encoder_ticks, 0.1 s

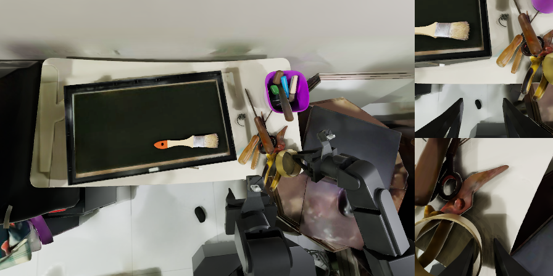R joints -41 1 19 -59 -28 4 68, 603 -48 129, 40 40 -83, 37 -89 -25, 22. L joints 41 -26 -41 102 26 41 -88, 522 177 251, 57 -2 -82, -2 -100 1, 46. Camera 562 302 768, 18 -11 -98, -9 -99 10
1585,2055,2269,1372,1726,2098,2820,22,2512,1752,1587,3203,2343,2517,1051,46

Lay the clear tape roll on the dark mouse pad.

1586,2051,2272,1368,1728,2099,2819,11,2512,1752,1587,3203,2343,2517,1052,46
